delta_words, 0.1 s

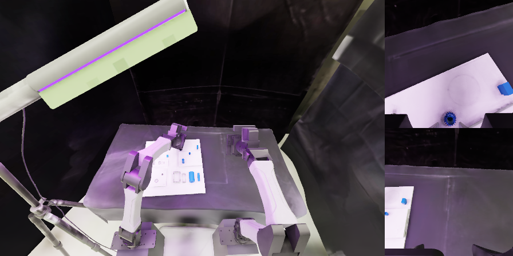R 231 657 445, -2 66 75, 100 1 2, 74. L -76 829 588, 22 77 60, 94 0 -35, 29. Camera 882, 1 74 68, 100 -1 0

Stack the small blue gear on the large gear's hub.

R right 0 tipaway 0 L right 4 down 3 away 5 tipaway 1 cw 1 tipright 1 close 1
